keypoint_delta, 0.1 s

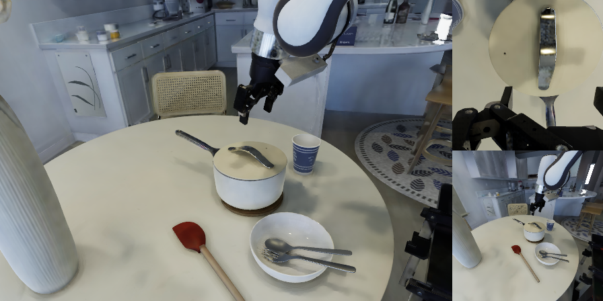R 64 284 659, -14 97 20, -72 4 -70, 83. Camera 537, -2 50 87, 100 4 0

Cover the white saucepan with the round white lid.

done
